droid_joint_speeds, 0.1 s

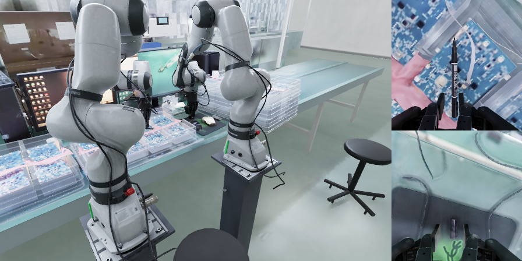R joints 4 24 -12 -136 12 158 -40, 488 -388 22, -2 -1 -100, 36 -93 0, 40. L joints -44 25 6 -122 -3 146 -82, 453 -46 73, 0 3 -100, 72 -70 -2, 27. Camera -581 424 647, 69 -54 -48, -62 -79 1

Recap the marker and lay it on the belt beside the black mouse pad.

[-0.03, 0.01, 0.02, 0.01, 0.00, 0.01, 0.00, 0.64, 0.01, 0.01, 0.00, 0.01, -0.02, 0.00, 0.02, 0.73]
